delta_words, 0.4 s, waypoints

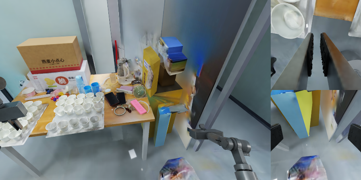R 424 790 561, -1 68 74, 100 1 0, 94. L -696 635 472, 1 100 0, 96 -1 30, 9. Base. Head 0 37. Camera 758, -1 61 79, 100 1 0

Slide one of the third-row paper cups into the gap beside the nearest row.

R right 0 tipaway 0 L right 0 close 2 B519495484
